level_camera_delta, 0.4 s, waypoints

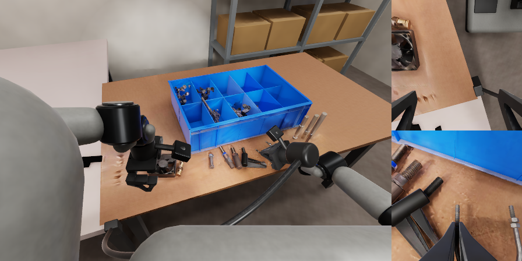R 267 598 462, -48 65 59, 76 -4 65, 5. L -117 450 279, 1 100 -3, 1 -3 -100, 89. Base. Camera 634, 1 72 70, 100 -1 0

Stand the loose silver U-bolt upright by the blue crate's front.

R504480497510464466495 L500500500500500500500 B500500500
